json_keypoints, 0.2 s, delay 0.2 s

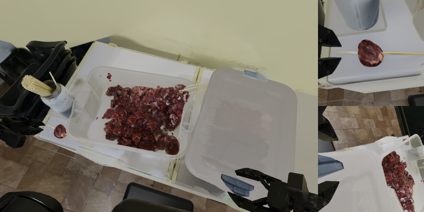R 241 -214 216, 9 76 -65, 95 -26 -17, 76. L 239 658 70, 40 -10 -91, -90 14 -41, 20. Camera 155 26 862, 41 13 -90, 29 -96 0
{"right": {"points": [229.4, -304.8, 293.6, 195.1, -201.4, 224.0, 286.1, -226.7, 207.7]}, "left": {"points": [191.5, 670.6, 179.1, 221.0, 660.9, 61.5, 257.3, 655.4, 77.9]}}

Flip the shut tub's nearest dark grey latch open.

{"right": {"points": [227.8, -308.8, 291.1, 193.9, -205.6, 221.6, 284.0, -230.7, 205.2]}, "left": {"points": [191.6, 670.5, 179.1, 221.1, 660.8, 61.5, 257.1, 655.3, 77.7]}}
